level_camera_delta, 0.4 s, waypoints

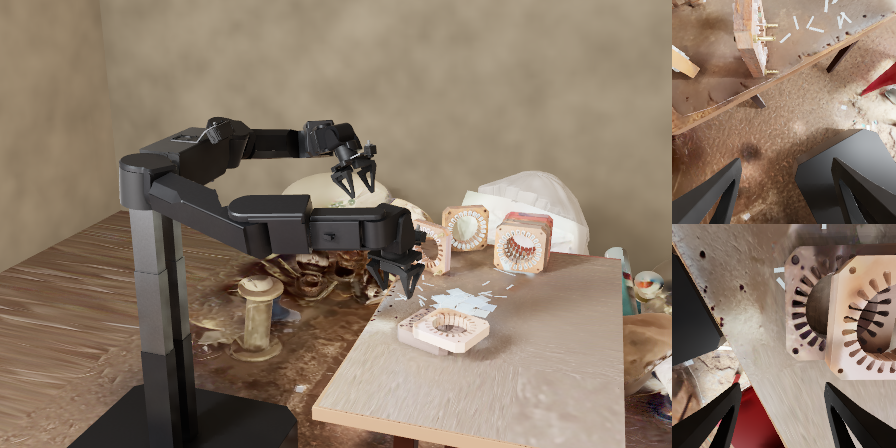R 132 701 1510, 9 99 11, 76 0 -65, 64. L 71 636 2002, 36 85 -39, -73 0 -68, 71. Base. Camera 818, 0 34 94, 100 0 0

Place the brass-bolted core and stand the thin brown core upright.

R500500501500500499499 L501499499500500500500 B521497500
